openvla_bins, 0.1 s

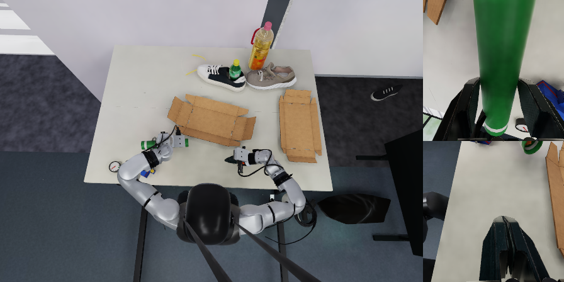R 69 85 932, -88 10 47, 7 -94 33, 0. L -215 13 957, -21 8 97, 6 100 -7, 39. Camera 1000, 2 -33 -95

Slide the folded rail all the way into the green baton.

128 128 128 128 128 128 0 118 125 130 134 125 122 0
